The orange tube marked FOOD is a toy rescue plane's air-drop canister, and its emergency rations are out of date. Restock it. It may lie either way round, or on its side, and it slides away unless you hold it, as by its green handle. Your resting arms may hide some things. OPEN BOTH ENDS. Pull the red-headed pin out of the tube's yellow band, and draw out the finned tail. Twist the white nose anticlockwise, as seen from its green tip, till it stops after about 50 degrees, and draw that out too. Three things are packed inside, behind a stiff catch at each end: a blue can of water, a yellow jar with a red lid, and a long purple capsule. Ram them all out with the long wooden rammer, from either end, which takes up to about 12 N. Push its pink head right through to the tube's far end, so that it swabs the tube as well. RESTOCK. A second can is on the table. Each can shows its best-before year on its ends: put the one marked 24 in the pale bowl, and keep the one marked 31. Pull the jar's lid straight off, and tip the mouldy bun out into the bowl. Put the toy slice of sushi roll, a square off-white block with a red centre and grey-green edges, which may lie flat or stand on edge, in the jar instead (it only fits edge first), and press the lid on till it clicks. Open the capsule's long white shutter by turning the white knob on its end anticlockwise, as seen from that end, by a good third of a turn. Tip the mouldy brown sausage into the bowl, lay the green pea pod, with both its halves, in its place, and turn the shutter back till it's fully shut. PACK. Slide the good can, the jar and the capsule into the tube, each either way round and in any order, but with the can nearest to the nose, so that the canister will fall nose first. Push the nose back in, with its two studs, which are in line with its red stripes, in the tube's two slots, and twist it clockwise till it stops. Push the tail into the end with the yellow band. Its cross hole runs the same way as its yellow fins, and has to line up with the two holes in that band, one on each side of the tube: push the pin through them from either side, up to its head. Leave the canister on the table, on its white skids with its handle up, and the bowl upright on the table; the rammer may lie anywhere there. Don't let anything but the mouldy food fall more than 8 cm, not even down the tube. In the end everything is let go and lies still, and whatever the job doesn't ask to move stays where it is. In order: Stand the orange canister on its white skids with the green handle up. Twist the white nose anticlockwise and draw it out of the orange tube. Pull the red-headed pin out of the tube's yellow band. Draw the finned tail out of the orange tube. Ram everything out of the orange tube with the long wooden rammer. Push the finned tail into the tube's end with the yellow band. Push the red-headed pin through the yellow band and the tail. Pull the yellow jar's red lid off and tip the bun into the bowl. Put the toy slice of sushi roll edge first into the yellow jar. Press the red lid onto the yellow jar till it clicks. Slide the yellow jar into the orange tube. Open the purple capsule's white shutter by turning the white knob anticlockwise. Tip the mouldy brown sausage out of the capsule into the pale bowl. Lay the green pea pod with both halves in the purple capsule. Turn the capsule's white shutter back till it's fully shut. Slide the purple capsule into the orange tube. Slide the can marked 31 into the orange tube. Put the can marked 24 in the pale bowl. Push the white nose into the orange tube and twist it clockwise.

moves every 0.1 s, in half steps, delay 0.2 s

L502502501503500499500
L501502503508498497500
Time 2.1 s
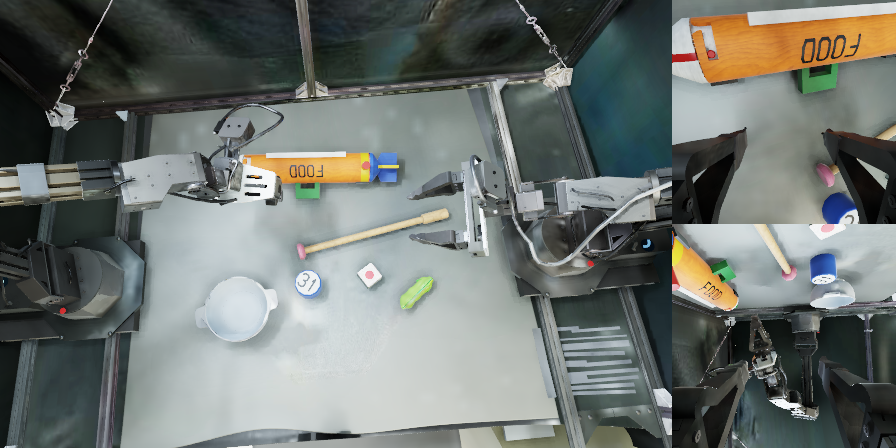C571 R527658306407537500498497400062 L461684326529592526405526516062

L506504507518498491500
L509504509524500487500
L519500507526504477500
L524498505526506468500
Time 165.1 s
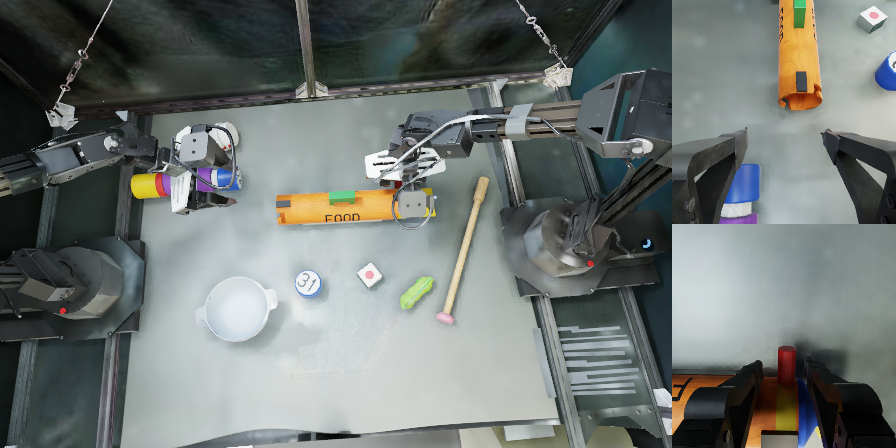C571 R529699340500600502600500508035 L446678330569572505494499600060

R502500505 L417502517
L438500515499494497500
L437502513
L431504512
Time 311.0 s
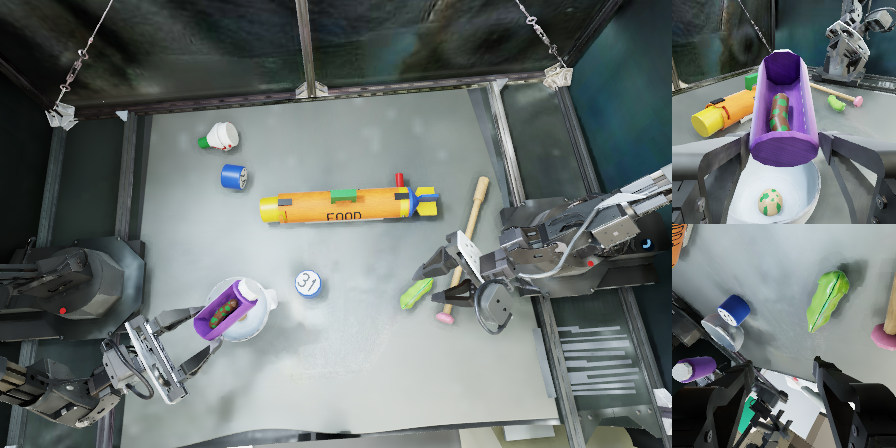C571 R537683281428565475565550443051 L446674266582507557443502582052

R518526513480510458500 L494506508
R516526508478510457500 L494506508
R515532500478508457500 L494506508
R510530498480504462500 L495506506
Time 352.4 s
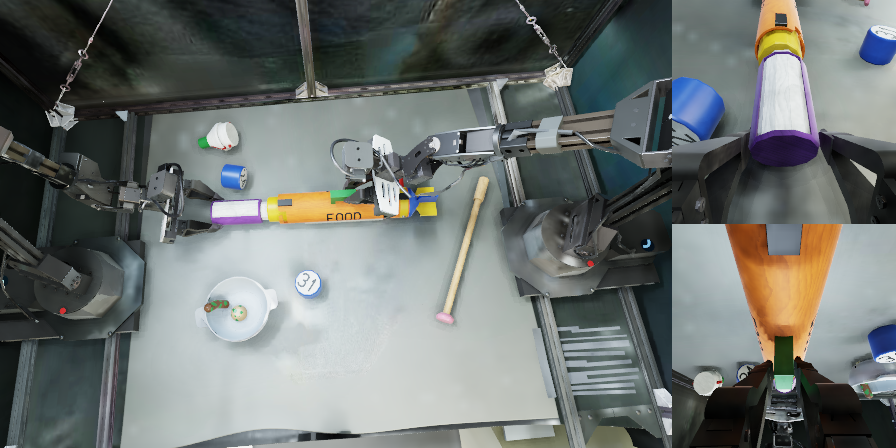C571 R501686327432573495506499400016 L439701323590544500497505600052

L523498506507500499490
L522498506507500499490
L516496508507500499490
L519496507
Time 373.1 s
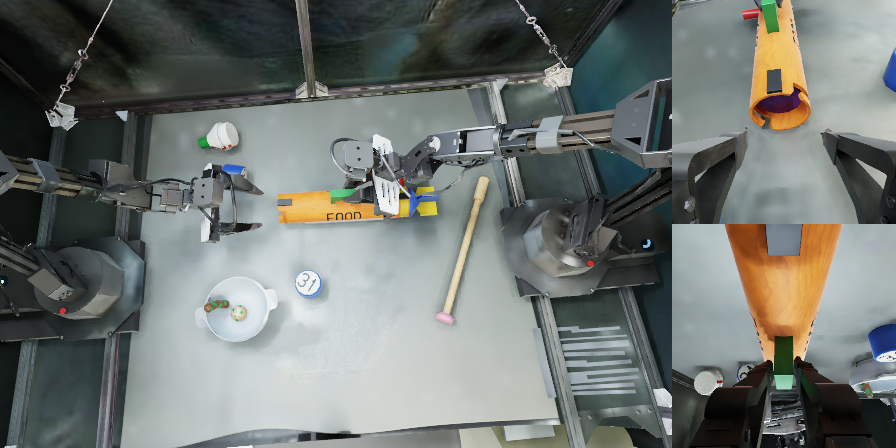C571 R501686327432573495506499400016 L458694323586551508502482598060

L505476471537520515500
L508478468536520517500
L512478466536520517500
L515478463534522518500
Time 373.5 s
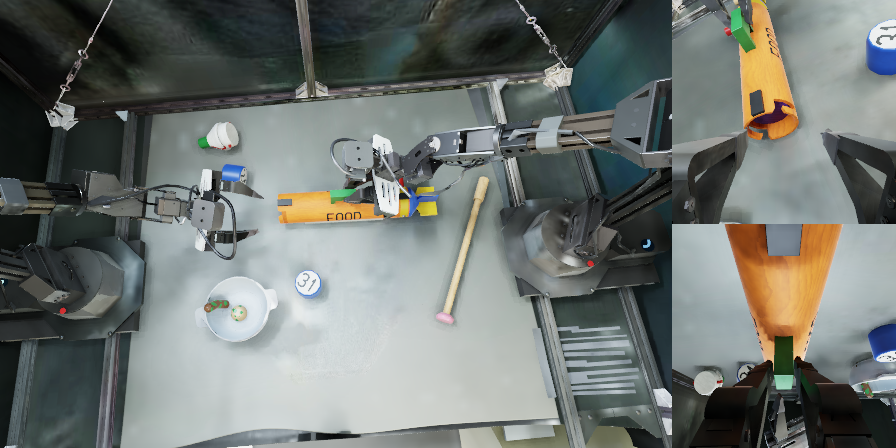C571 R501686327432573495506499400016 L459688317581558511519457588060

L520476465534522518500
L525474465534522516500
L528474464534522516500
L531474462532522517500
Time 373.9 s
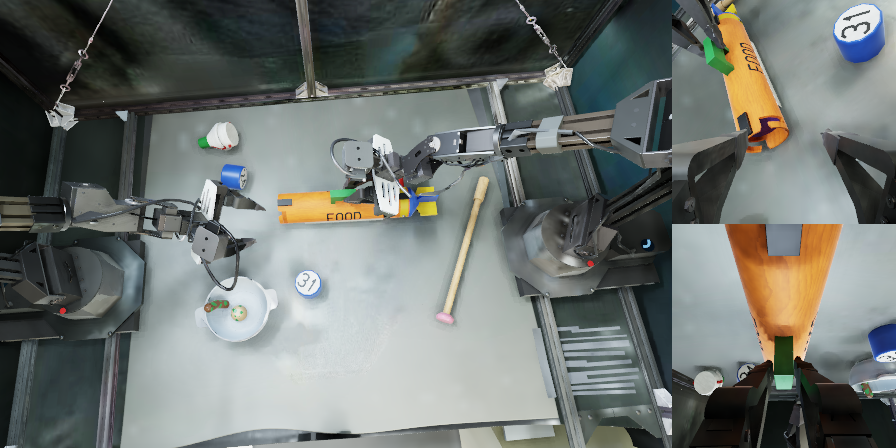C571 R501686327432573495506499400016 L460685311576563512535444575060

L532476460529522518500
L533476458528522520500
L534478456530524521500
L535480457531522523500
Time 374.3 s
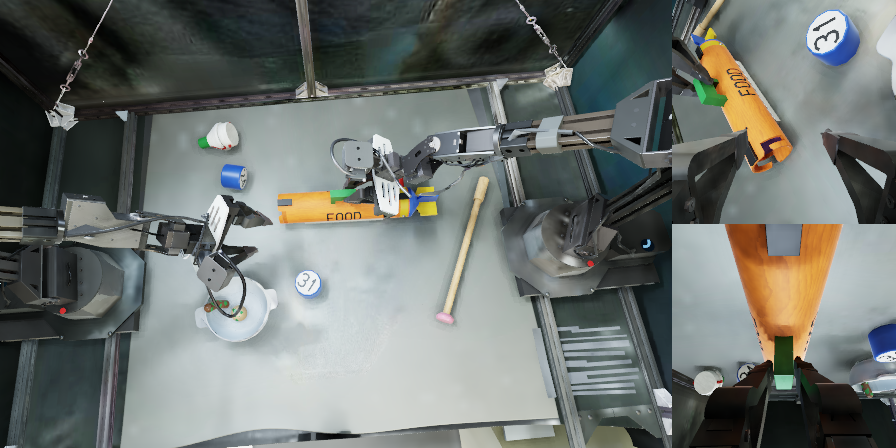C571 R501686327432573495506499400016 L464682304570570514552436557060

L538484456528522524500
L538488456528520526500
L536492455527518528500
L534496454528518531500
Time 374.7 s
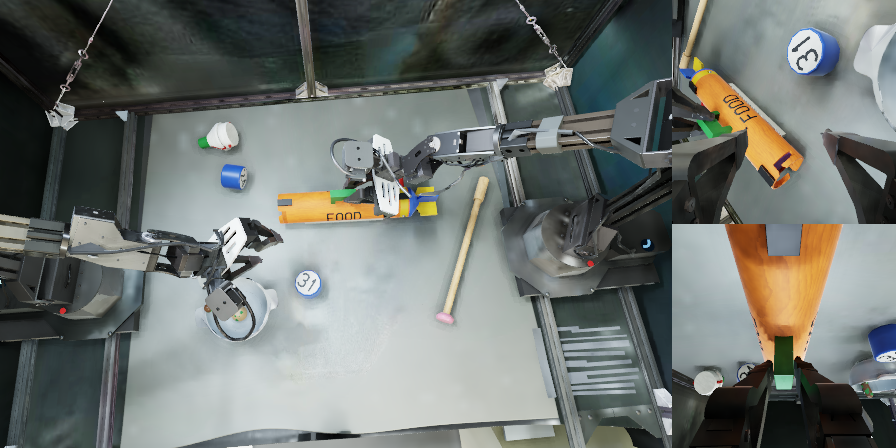C571 R501686327432573495506499400016 L469680297561577519569437535060

L535496457528516531500
L535498459525516531500
L534500461525514531500
L531504462524512533500
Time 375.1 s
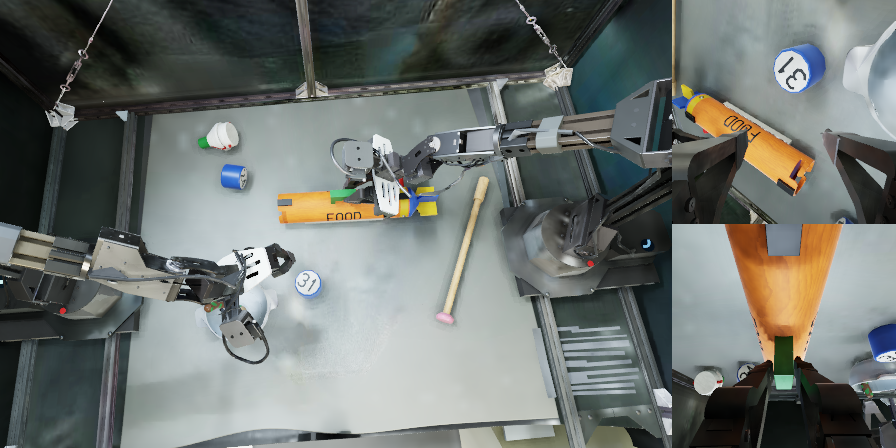C571 R501686327432573495506499400016 L473680290548584526583447516060

L530508463523510535500
L529510467523508535500
L527512471523508537500
L523514473520506538500
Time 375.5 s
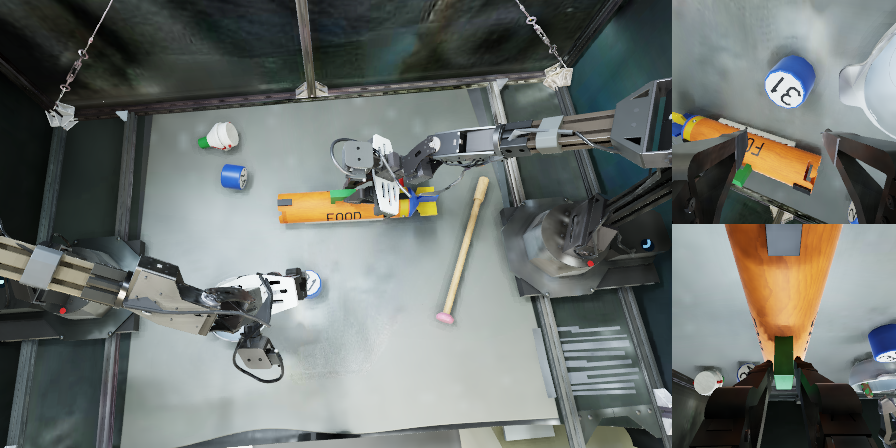C571 R501686327432573495506499400016 L477682284531588536594466502060

L523516475519504535500
L515510483513502524500
L512508488509502518500
L511508490507500514500
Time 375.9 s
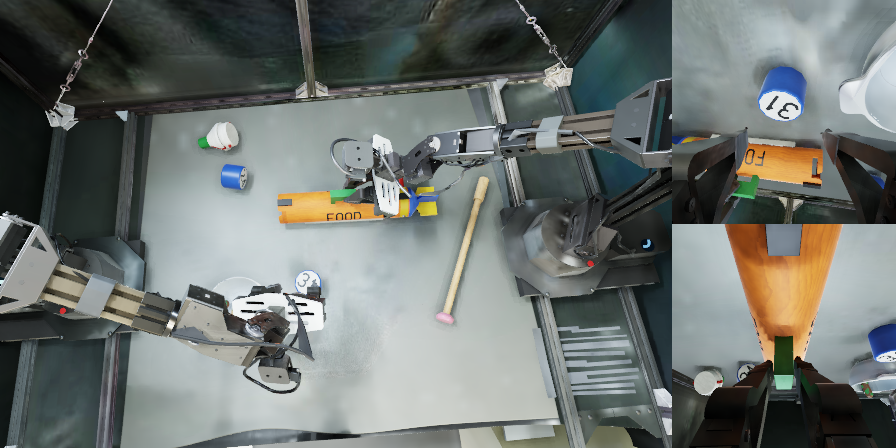C571 R501686327432573495506499400016 L480686281513588545599488496060

L510510492507500514500
L510506492506502511500
L508506493505502509500
L509506495504500506500
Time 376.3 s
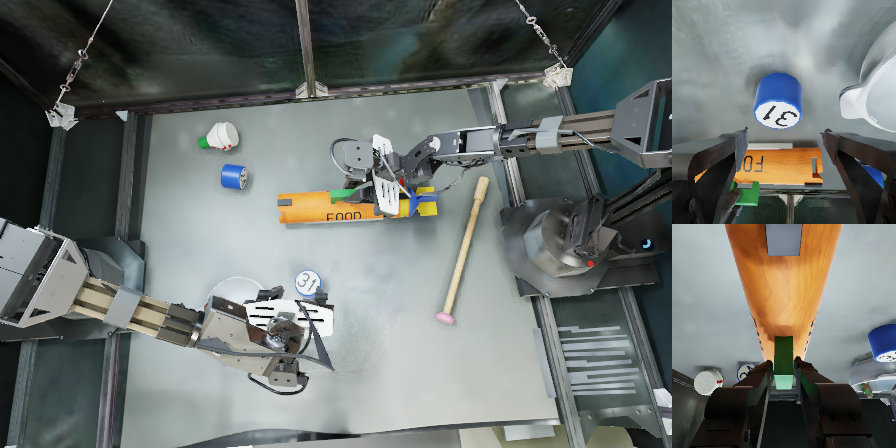C571 R501686327432573495506499400016 L481689281505587548600497495060

L507506494502500505500
L509502495
L509500495
L506496496
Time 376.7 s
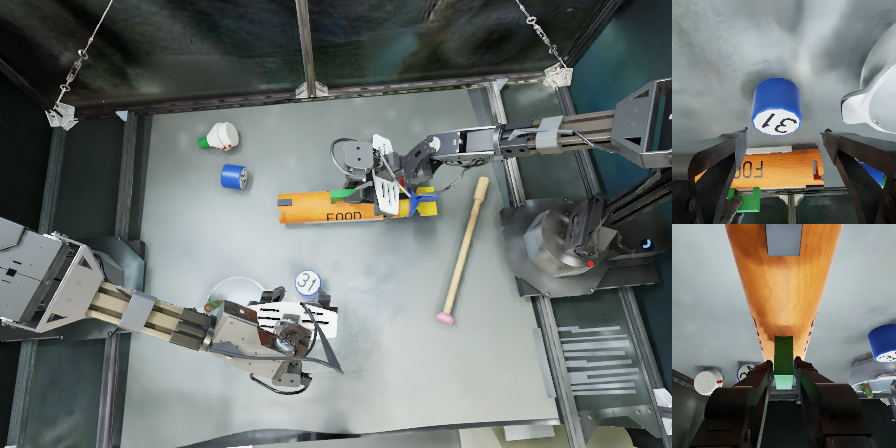C571 R501686327432573495506499400016 L481691281502587549600501494060

L508494497
L508492497
L508492497
L508492497
L508492497
L508492497
L508492497
L508492497
L508492497
L506496496
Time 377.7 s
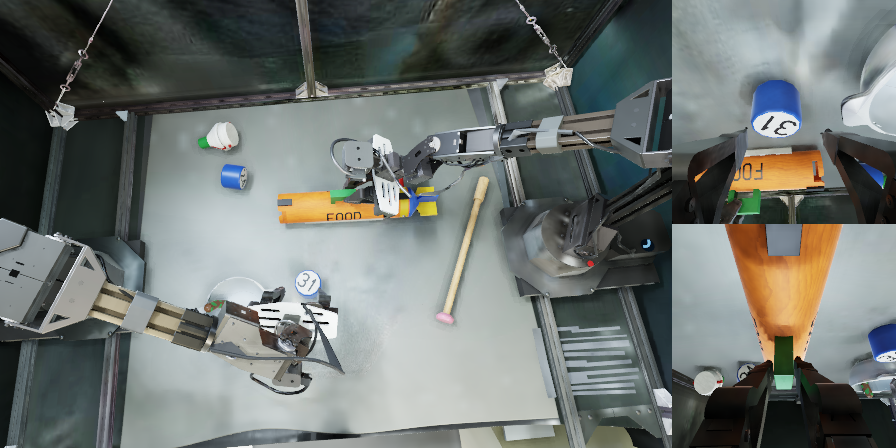C571 R501686327432573495506499400016 L481691281502587549600501494060

L503496497
L503496497
L503496497
L503496497
L503496497
L503496497
L503496499
hold
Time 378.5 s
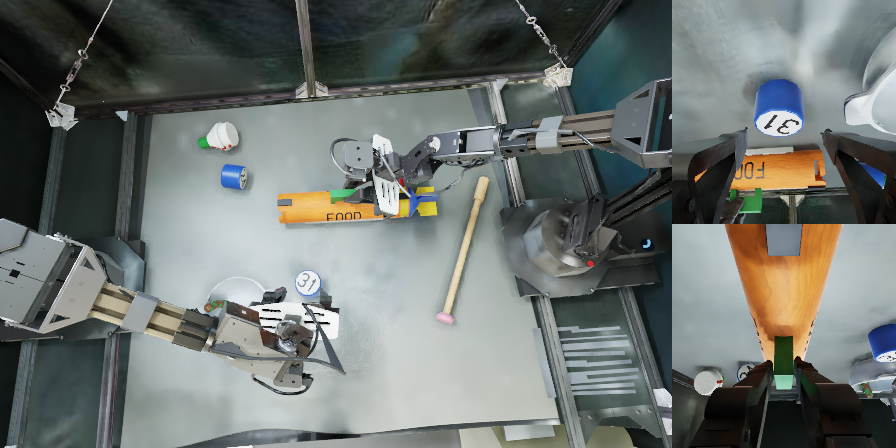C571 R501686327432573495506499400016 L482691281502587549600501494060

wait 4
L503508503
L502516510
L501528516
L499536522
L496536527
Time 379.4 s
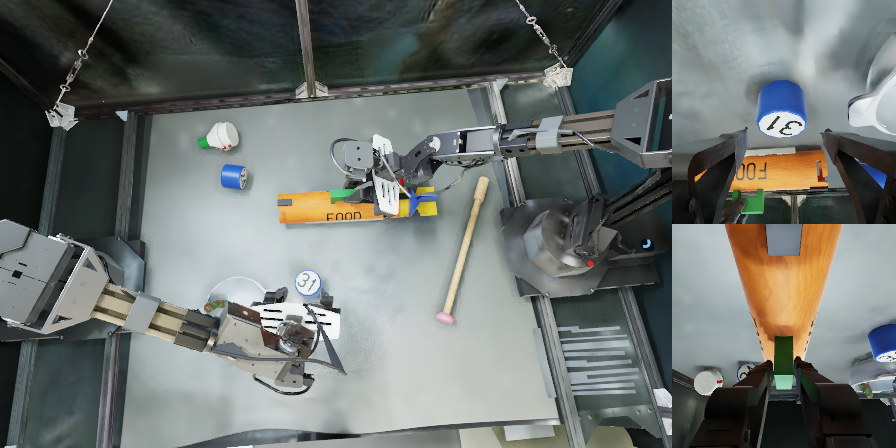C571 R501686327432573495506499400016 L483693281503587549600500493060

L494526523
L492524518
L492524516
L492522518
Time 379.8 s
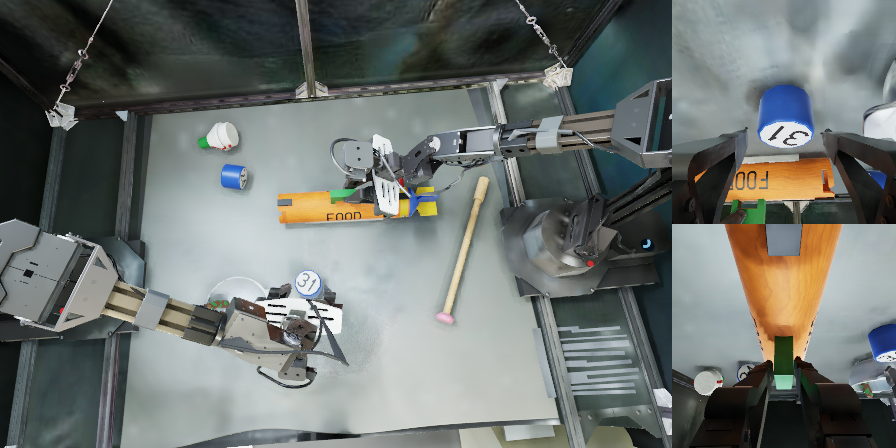C571 R501686327432573495506499400016 L483696284503587549600500493060

L492522518
L492520518
L491520515
L491520515
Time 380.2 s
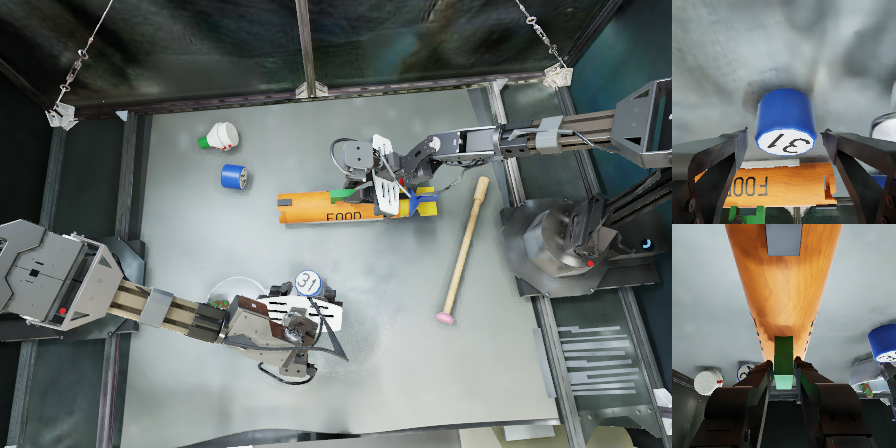C571 R501686327432573495506499400016 L483699285504587549600500493060

L491514514
L490512511
L489510510
L489510510
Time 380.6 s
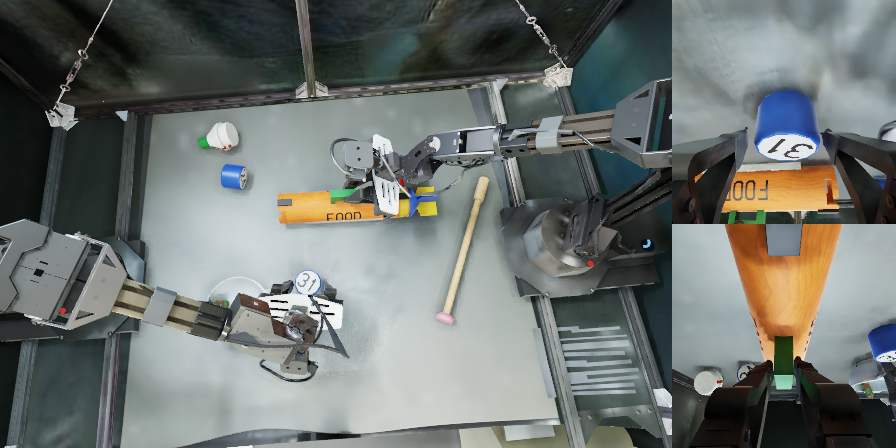C571 R501686327432573495506499400016 L484700286504587549600500493060

L489510510
L489510510
L490508508
L491508505
L494506499
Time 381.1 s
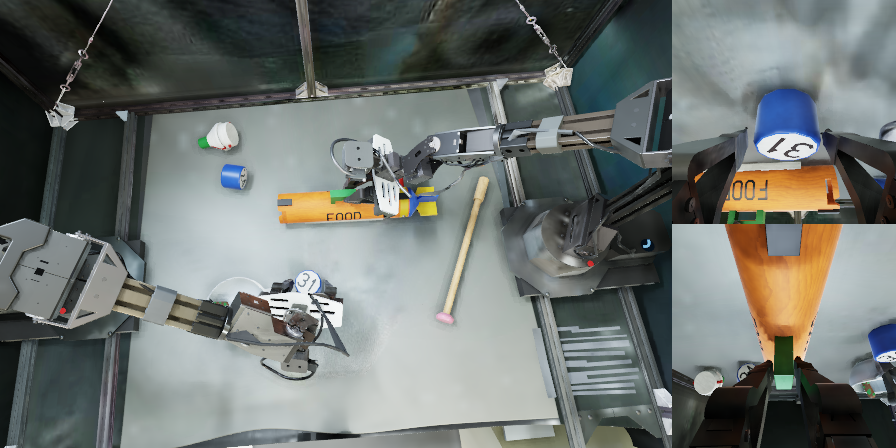C571 R501686327432573495506499400016 L483700287504587550600500493060

L495506497
L495506497
L495506497
L495506497
L495506497
L495506497
L495506497
L495506497
L495504497
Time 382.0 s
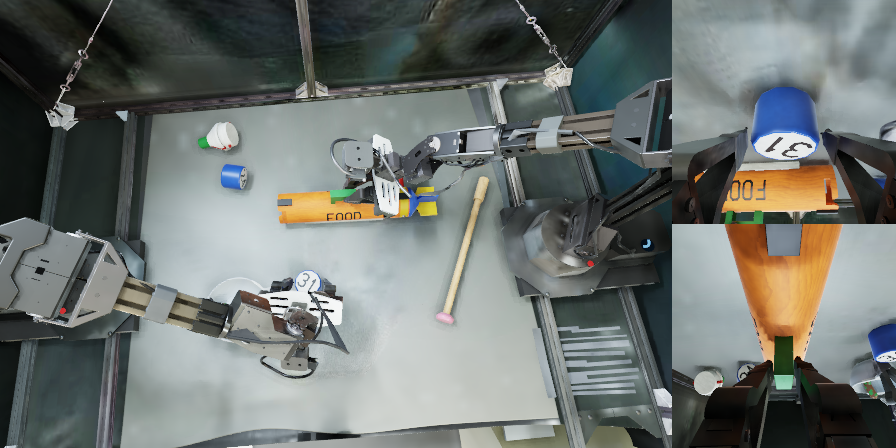C571 R501686327432573495506499400016 L483700287503587550600500494060

L497502497
L497502497
L497502497
L497502497
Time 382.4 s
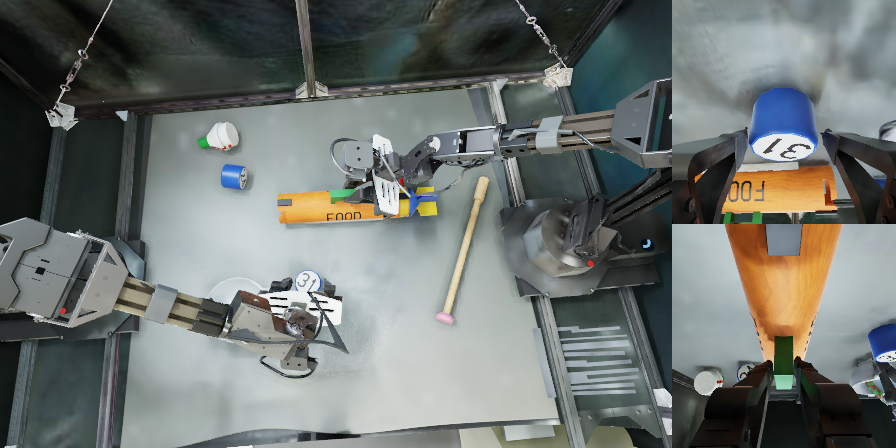C571 R501686327432573495506499400016 L483701287503587550600500494060

hold
hold
hold
hold
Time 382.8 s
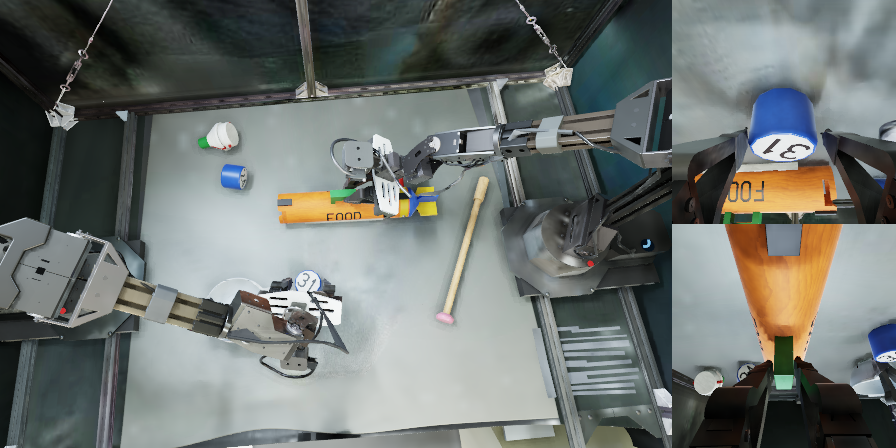C571 R501686327432573495506499400016 L483701287503587550600500494060

hold
L500500500502502501475
L500502500502502501475
L502498501500502500484
L504496500500500500484
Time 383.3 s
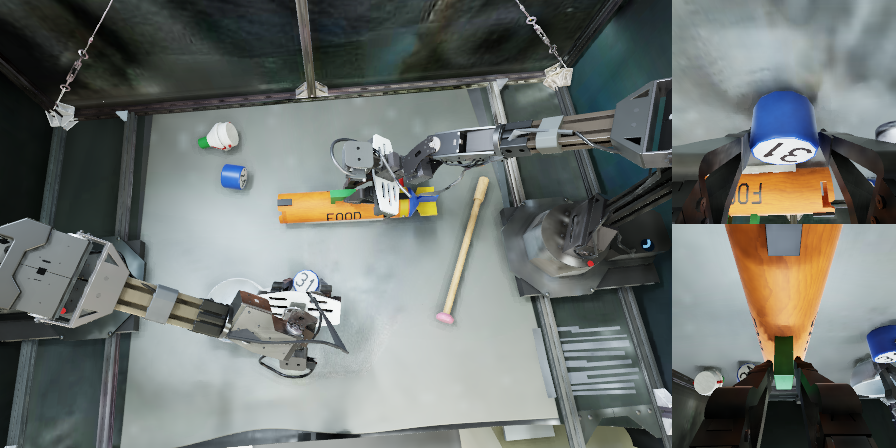C571 R501686327432573495506499400016 L482701287502587550600501494052

L503498499500500500484
L504498500
L504498500
L504492500
L504488500
L504470500
L507454499
L510430502497502488490
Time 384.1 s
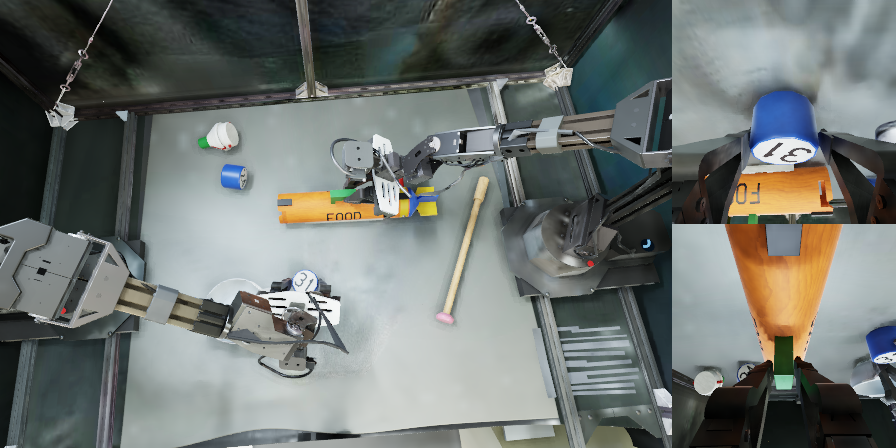C571 R501686327432573495506499400016 L481701287500587550600503495052

L516410503495502478490
L511408510493500468490
L505418513492498461490
L501428522488496455490
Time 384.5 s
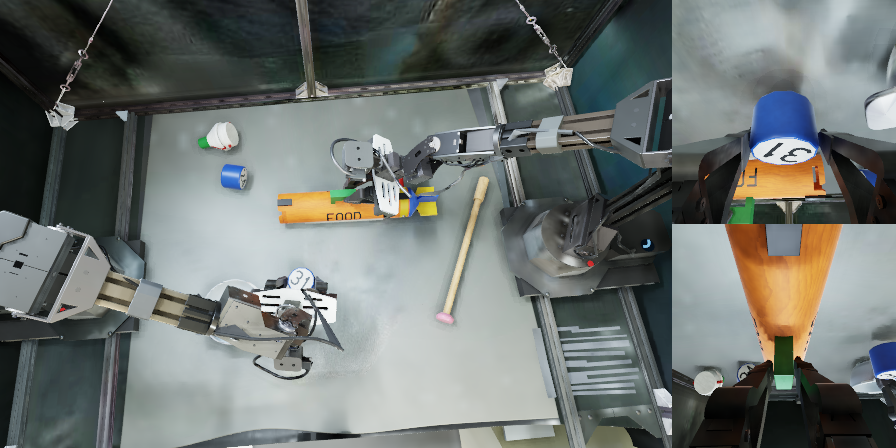C571 R501686327432573495506499400016 L480692287505588548600497496052

L499436526485496451490
L494444532483494452490
L492446532483494452490
L489452533483492452490
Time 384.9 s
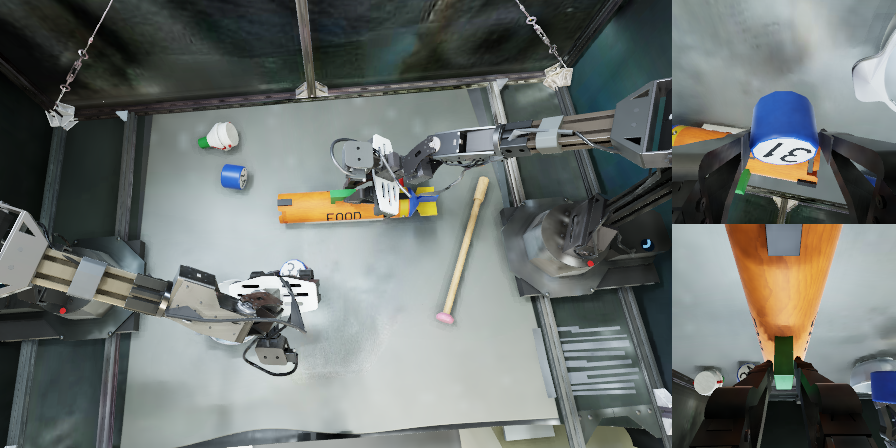C571 R501686327432573495506499400016 L477684290525588540596473501052

L487456533482492454490
L483464536479490455490
L480470537478488457490
L479476536477486459490
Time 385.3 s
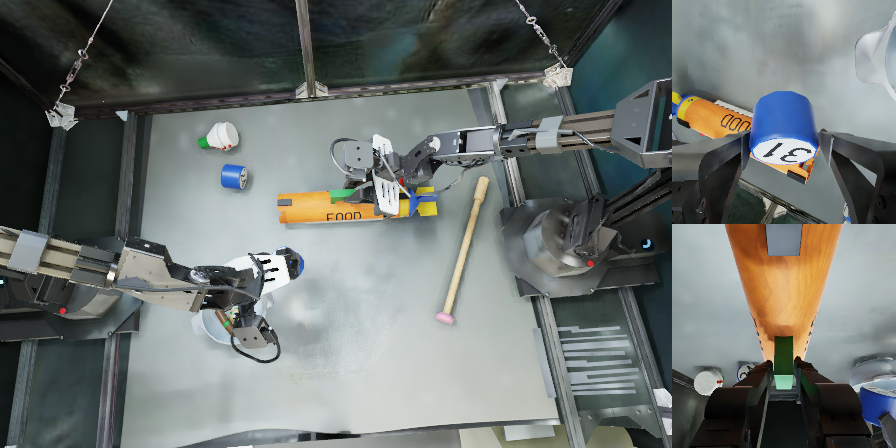C571 R501686327432573495506499400016 L473680295544584531586451513052

L476480537476486460490
L476484537476486462490
L475490539475484464490
L475496539473482468490
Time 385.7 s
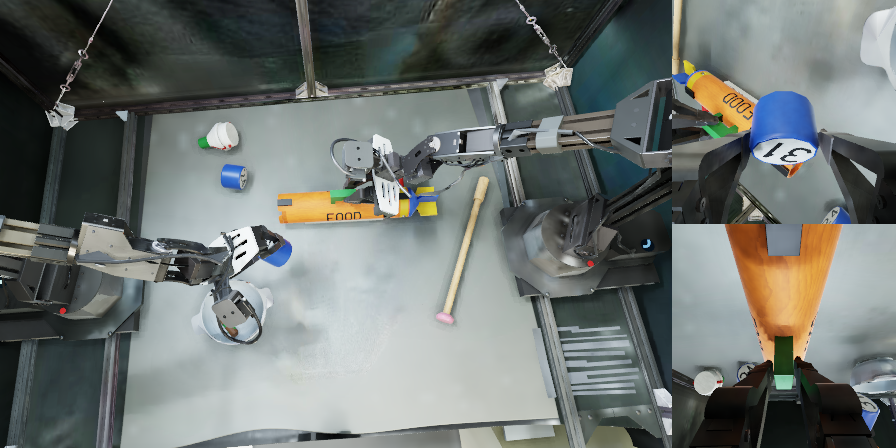C571 R501686327432573495506499400016 L467679301558578524572437530052

L475500539473480468490
L475504539470478470490
L476508537471480471490
L477510536470480475490
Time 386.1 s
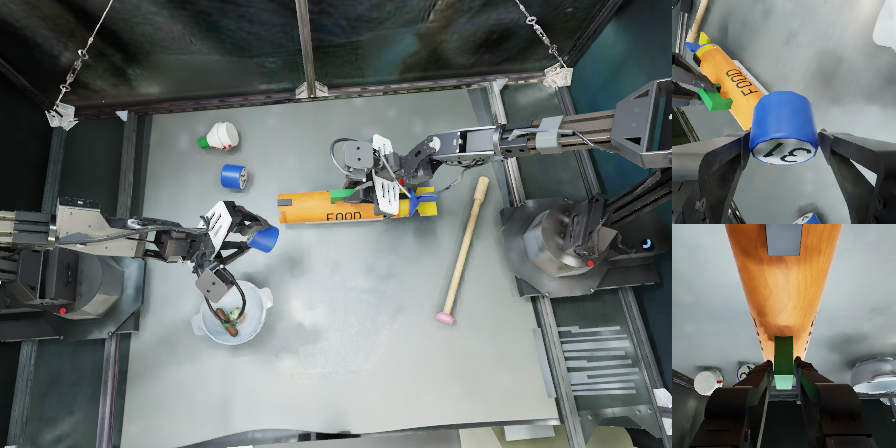C571 R501686327432573495506499400016 L461681307568570519554433551052

L479512536467476476490
L482516534468478479490
L483520532467480480490
L487524529466480482490
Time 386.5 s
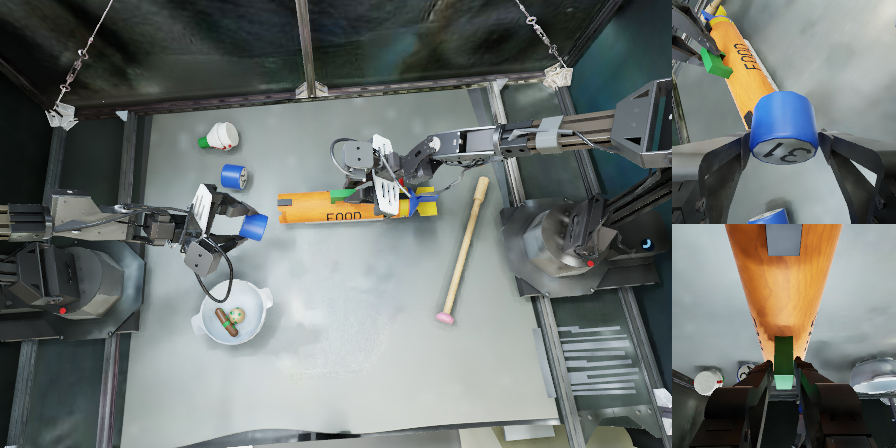C571 R501686327432573495506499400016 L456685313575565517537440571052

L487526529464478483490
L490526526464480483490
L493524525464480483490
L496526522463482485490
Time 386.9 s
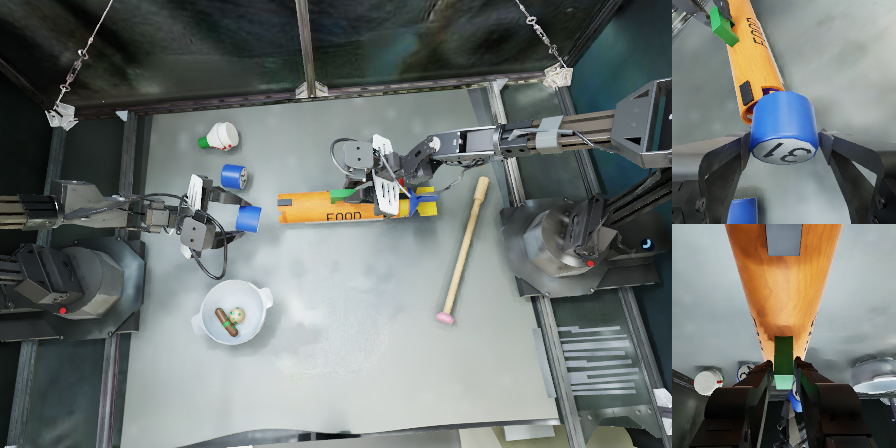C571 R501686327432573495506499400016 L452690318578561513520455587052

L499526522463482485490
L502526519462484482490
L506522520462484482490
L509510518477492487490
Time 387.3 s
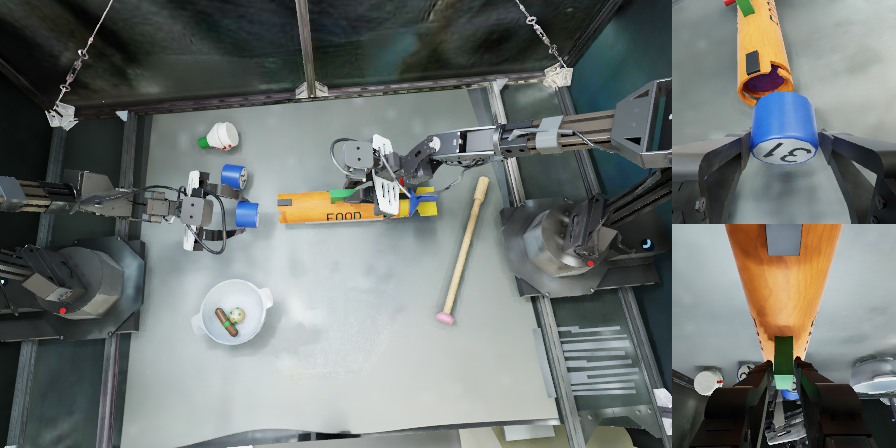C571 R501686327432573495506499400016 L450696321581558509506477597052

L515506516482494487490
L519506516482494487490
L518504517484494488490
L519498516490496489490
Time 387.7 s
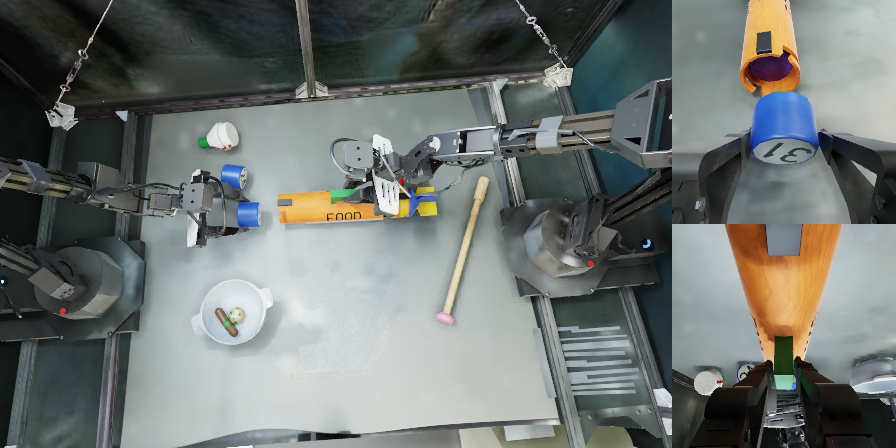C571 R501686327432573495506499400016 L451700322584554505498494600052

L520498514493498490490
L523498513493498492490
L523496513496498494490
L523494508
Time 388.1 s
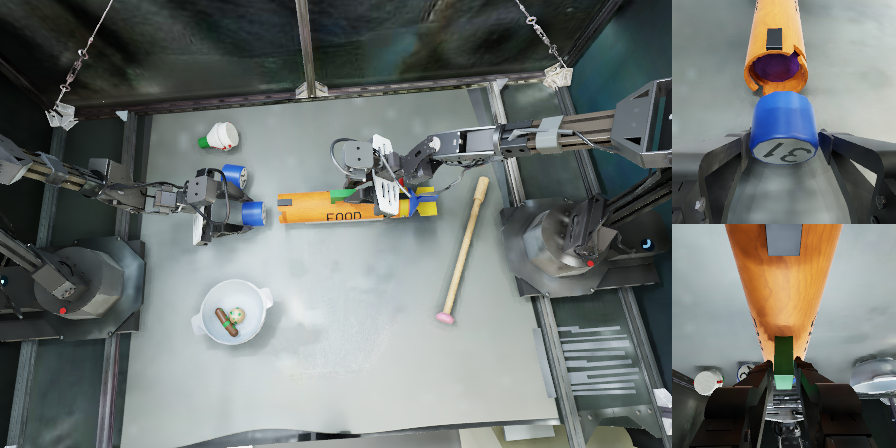C571 R501686327432573495506499400016 L453702324586551503495502600052

L516494508
L512494503
L509494504
L509494504
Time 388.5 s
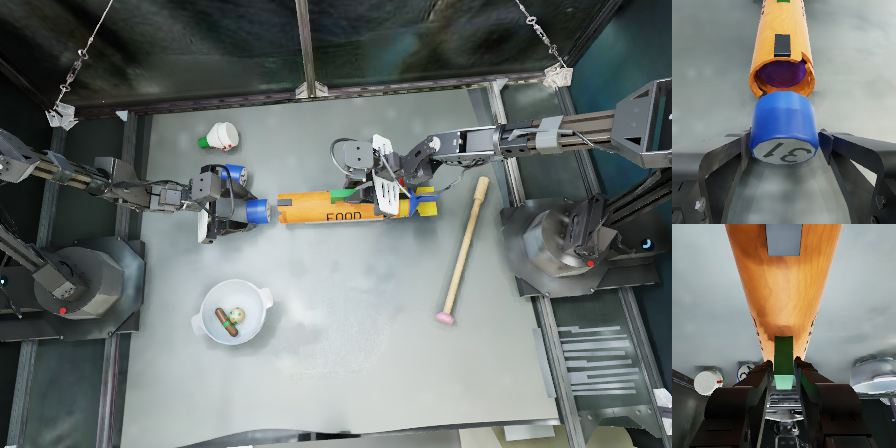C571 R501686327432573495506499400016 L455702324586551504494503600052

L508494506
L508494506
L509494504
L509494504
L507496503
L509494504
L508494506
L508494506
L509494504
L507494503
L507494503
L507494503
L507494503
L509494504
L509494504
L509494504
L509494504
L509492504
L509492504
L509492504
L509494504
L509492504503504497490
L509494504
L509492504
L507494503
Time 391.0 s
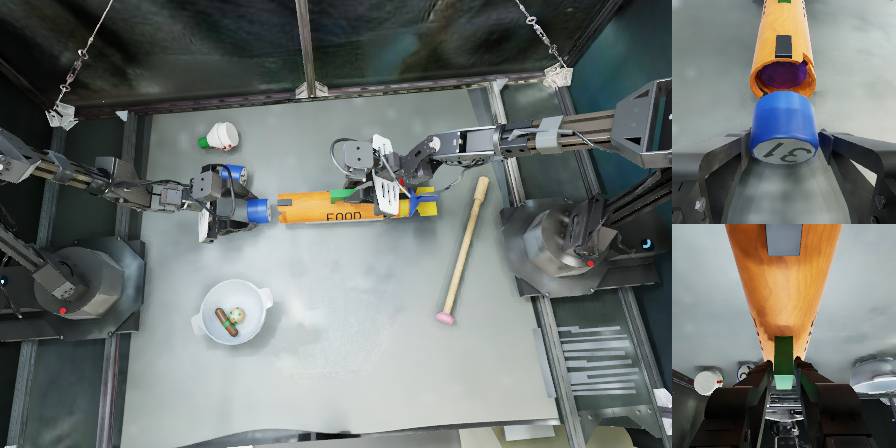C571 R501686327432573495506499400016 L455702325586551504494503600052

L508492506
L506494505
L507492503
L506494505
L508492506
L508492506
L507494503
L506494505
L506494505
L507494503
L507494503
L506494505
L506494505
L507494503
L507494503
L506494505
L507494503
L506494505
L506494505
L507494503
L511492505
L515490505
L521486507503504495490
L523484506503504493490
L523484506503504495490
